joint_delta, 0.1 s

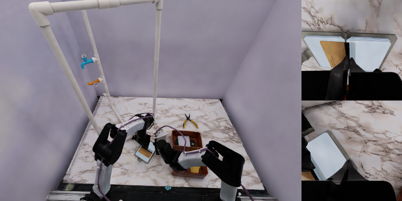R joints 56 109 46 34 29 15, 310 29 28, 82 36 -45, 40 -92 0, 0. L joints -30 116 82 -61 0 -88, 286 101 23, -7 5 -100, 85 -52 -9, 0. Camera -85 68 834, 71 0 -71, 2 -100 1

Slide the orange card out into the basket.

R500510493475496498500 L498500488488491506500
